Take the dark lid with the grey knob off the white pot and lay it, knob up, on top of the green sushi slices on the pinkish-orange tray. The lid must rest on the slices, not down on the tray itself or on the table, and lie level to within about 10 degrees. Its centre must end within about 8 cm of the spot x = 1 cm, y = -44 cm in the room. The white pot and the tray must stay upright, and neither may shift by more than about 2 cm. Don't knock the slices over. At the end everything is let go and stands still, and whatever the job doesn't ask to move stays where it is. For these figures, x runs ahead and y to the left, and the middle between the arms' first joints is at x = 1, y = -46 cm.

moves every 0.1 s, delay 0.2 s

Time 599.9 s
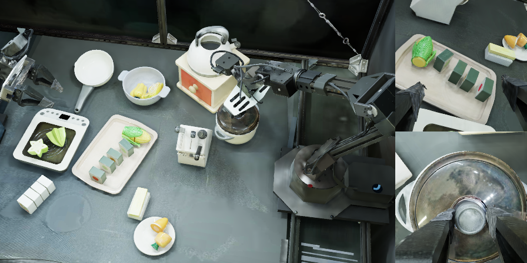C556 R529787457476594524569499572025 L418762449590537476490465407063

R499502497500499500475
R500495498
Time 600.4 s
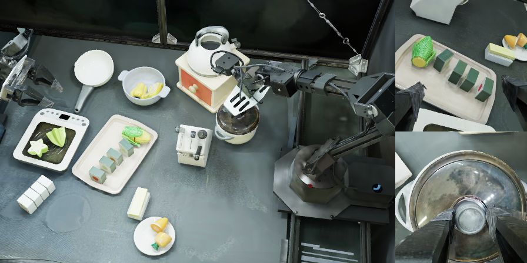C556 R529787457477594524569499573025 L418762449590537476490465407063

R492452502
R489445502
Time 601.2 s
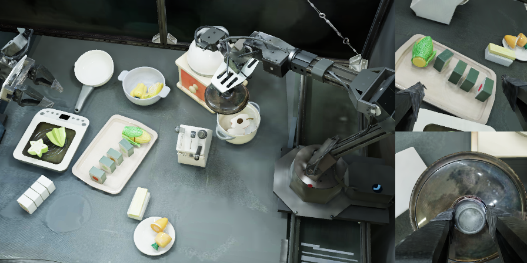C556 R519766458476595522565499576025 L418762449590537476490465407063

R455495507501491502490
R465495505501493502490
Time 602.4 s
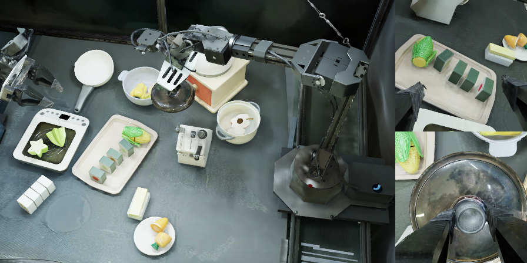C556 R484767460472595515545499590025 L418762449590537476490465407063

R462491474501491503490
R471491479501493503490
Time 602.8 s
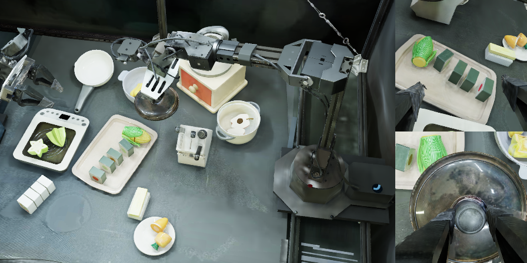C556 R474768453471595512536499593025 L418762449590537476490465407063

R466490470500491503490
R473490475500493503490
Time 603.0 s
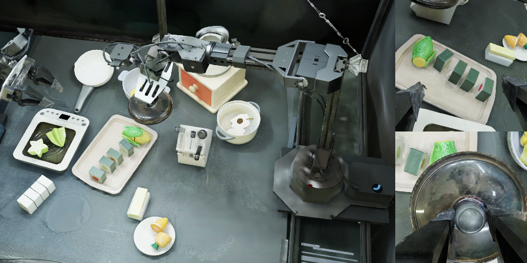C556 R470768450471595511533499594025 L418762449590537476490465407063

R473493476500493503490
R471495475501492503490
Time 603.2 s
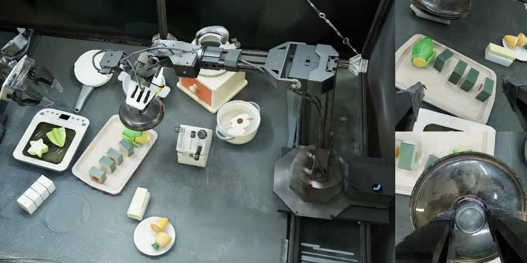C556 R465768446471595510528499596025 L418762449590537476490465407063

R468498470500491503490
R475495475500493503490
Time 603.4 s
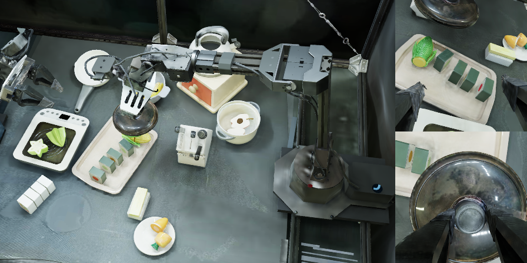C556 R461769443471595509525499597025 L418762449590537476490465407063

R478503479500494503490
R480510483500495503490
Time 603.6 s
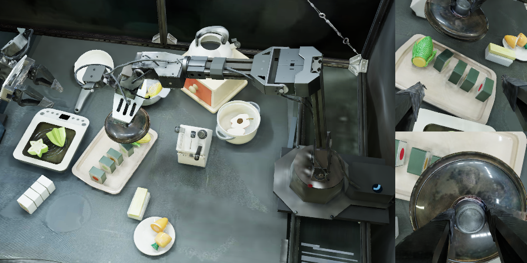C556 R456770438470595507520499598025 L418762449590537476490465407063

R480512483500495504490
R482508483500495504490
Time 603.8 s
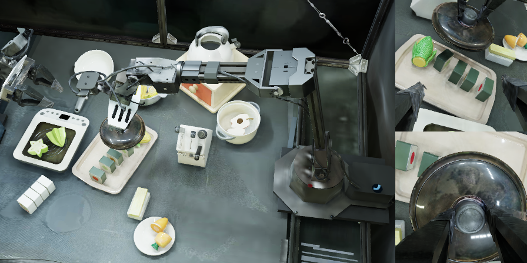C556 R453773435471595506518499598025 L418762449590537476490465407063

R486502487500497504490
R489500490500498504490
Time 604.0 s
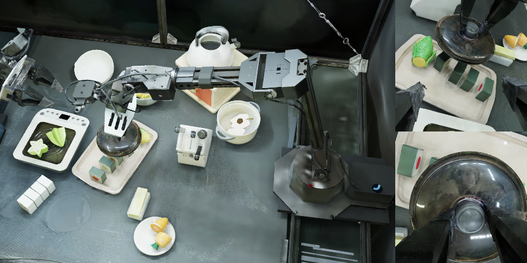C556 R451778433470595505515499599025 L418762449590537476490465407063

R491499493500499504490
R492499493500499503490
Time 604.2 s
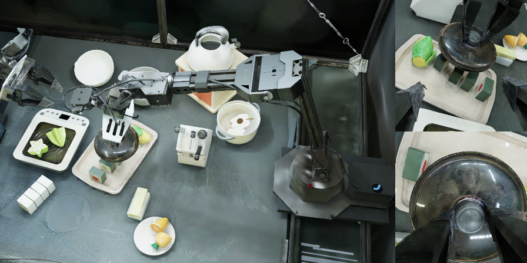C556 R449780431470595505514499599025 L418762449590537476490465407063

R494499494500499503490
R495498494
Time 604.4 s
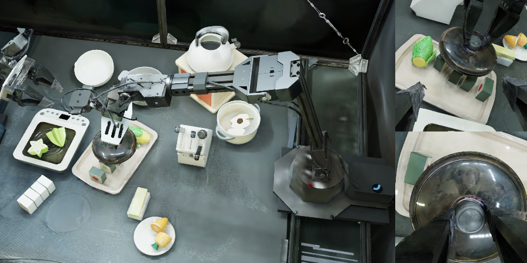C556 R448782431469595505513499599025 L418762449590537476490465407063

R496497494
R497499494
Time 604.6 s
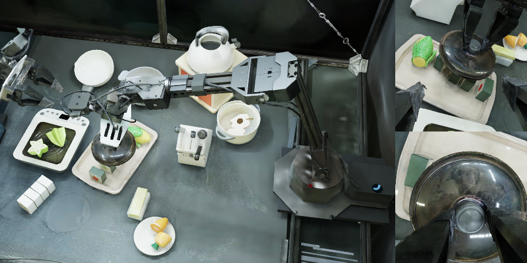C556 R447783430469595505513499599025 L418762449590537476490465407063

R498499494
R497498494
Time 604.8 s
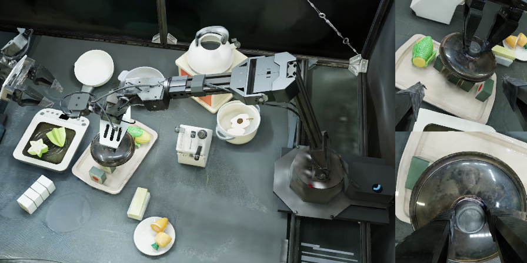C556 R447784430469595505513499599025 L418762449590537476490465407063

R498496495
R498494495
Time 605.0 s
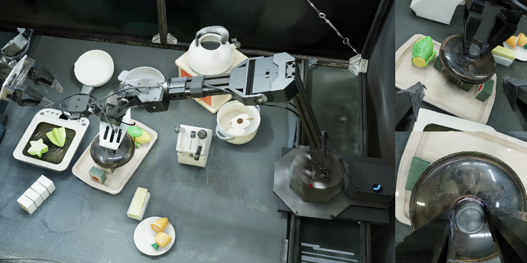C556 R446785430469595505513499599025 L418762449590537476490465407063

R498493495
R499493495
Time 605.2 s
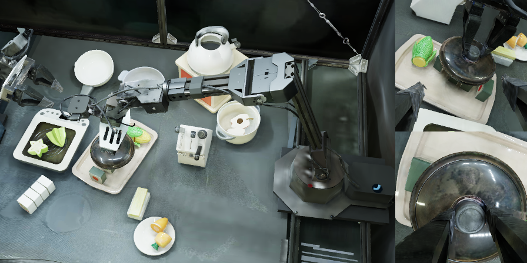C556 R446786430469595505513499599025 L418762449590537476490465407063

R499492495
R498491495
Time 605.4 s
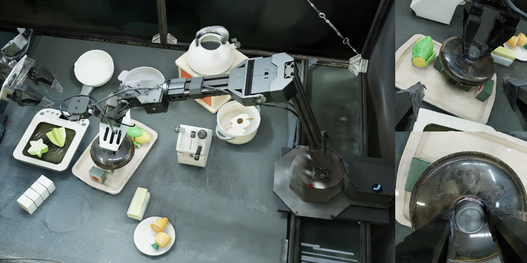C556 R446786430469595505513499599025 L418762449590537476490465407063

R498491495
R499491496
R498491495
R498491495
R498491495
R499492495
R499491496
R499491496
R499492497
R499491497
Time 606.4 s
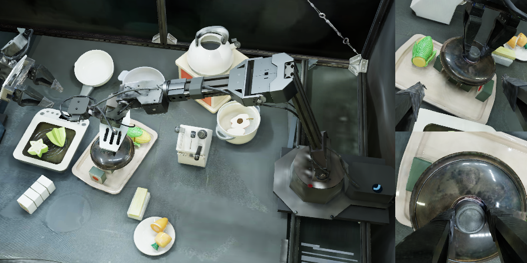C556 R446786429469595504513499599025 L418762449590537476490465407063

R499491497
R499491498
R499491498
R499491497
R499491497
R499491498
R499492498
R499492498
R499491498
R499492498
R498494498
R497495497
R497498497
R497499498
R498501497
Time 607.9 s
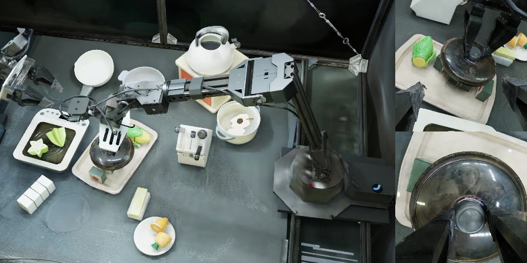C556 R446786429468595505513500599025 L418762449590537476490465407063

R498505498
R498505497
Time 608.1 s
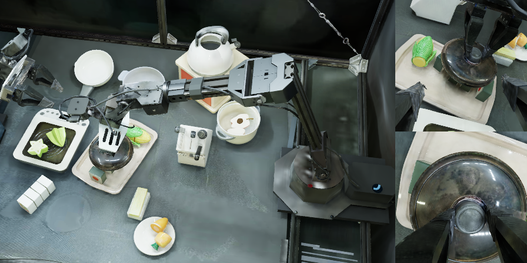C556 R445786429467594505513500599025 L418762449590537476490465407063

R498504496
R499504497
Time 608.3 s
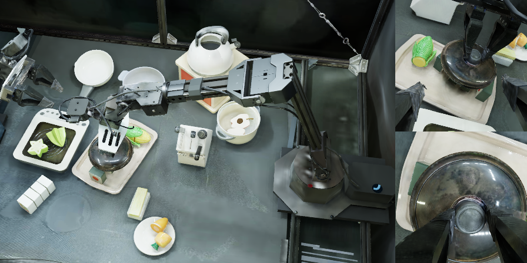C556 R445787429467594505513500599025 L418762449590537476490465407063

R500505498
R500506498
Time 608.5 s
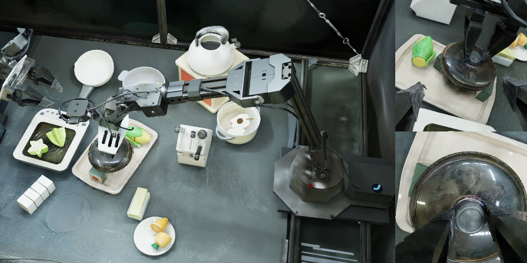C556 R445788429467594504513500599025 L418762449590537476490465407063

R500505499
R500504499
